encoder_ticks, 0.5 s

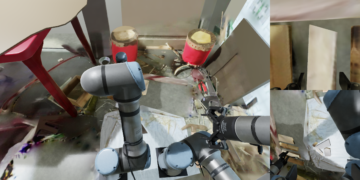R joints -70 -14 -115 -114 98 121, 75 -243 434, 37 29 -88, -92 21 -32, 88. L joints -85 -122 -104 -45 90 21, 607 86 27, -1 0 -100, -28 -96 0, 61. Camera -101 29 1006, 55 -2 -84, -7 -100 -2
1255,1887,738,755,3168,3422,88,1080,659,869,1541,3075,2284,61

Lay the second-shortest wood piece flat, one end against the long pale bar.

1255,1887,738,755,3168,3422,88,1078,708,888,1473,3075,2283,61
